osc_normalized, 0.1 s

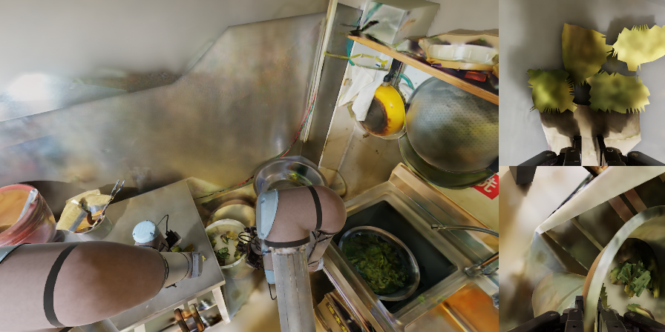R 443 84 -103, 17 41 -90, 35 83 44, 14. L 327 386 17, 0 1 -100, -68 -74 0, 18. Camera -50 37 1018, 70 2 -72, 2 -100 -1

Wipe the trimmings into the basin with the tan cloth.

[0.000, 0.000, 0.000, 0.000, 0.000, 0.000, 1.00, 0.024, -0.029, 0.000, 0.000, -0.001, 0.005, 0.60]
